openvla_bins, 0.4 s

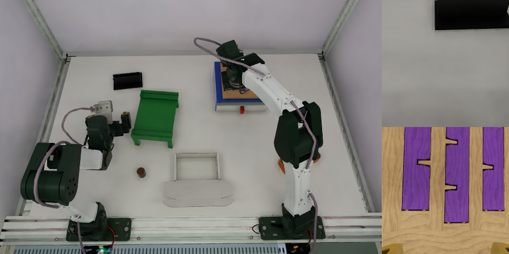R 170 -159 1019, 19 -2 98, 97 -13 -19, 49. L -293 -41 1046, -7 -58 81, 100 -9 2, 93. Camera 954, -1 -50 -87

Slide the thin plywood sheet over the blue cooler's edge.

110 117 154 129 129 129 136 128 128 128 128 128 128 255
